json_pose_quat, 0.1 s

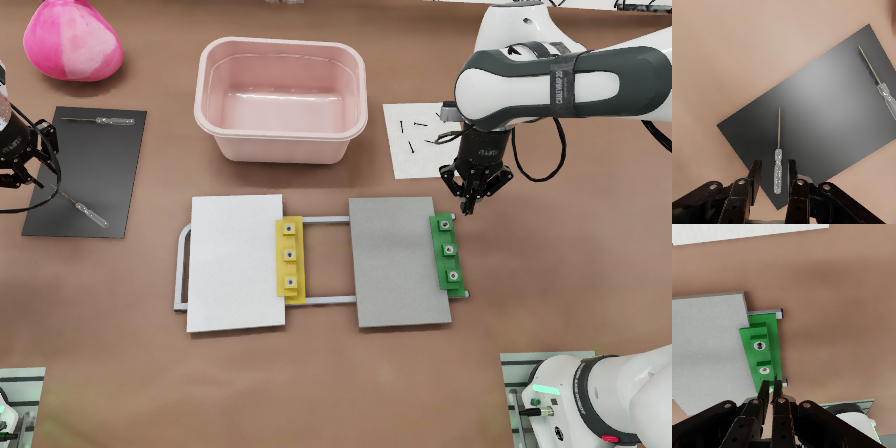R 337 -348 127, -47 -6 -88, -4 -99 10, 5. L 399 419 118, 0 0 -100, 80 -60 1, 27. Camera 10 -9 859, 37 -11 -92, -4 -99 10
{"right": {"position": [0.337, -0.348, 0.127], "rotation": [0.042, 0.968, -0.033, -0.244], "gripper": 0.005}, "left": {"position": [0.399, 0.419, 0.118], "rotation": [0.003, 0.893, 0.449, 0.001], "gripper": 0.027}}

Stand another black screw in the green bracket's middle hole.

{"right": {"position": [0.300, -0.333, 0.106], "rotation": [0.002, 0.942, 0.003, -0.336], "gripper": 0.000}}
